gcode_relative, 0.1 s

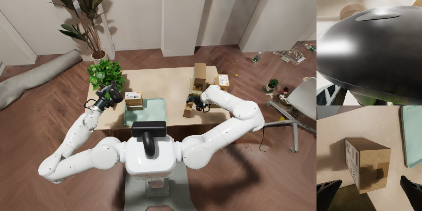R 433 -282 161, 25 33 -91, 22 90 38, 81. L 445 263 345, 84 -53 10, -20 -49 -84, 49. Camera -199 -46 1256, 49 1 -87, 0 -100 -2

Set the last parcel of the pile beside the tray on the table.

T1 G91 G1 X-1.4 Y-2.7 Z-1.5 A1.3 B-3.4 C6.2 S82.0
T2 G91 G1 X0.0 Y0.0 Z0.0 A0.0 B0.0 C0.0 S4.6
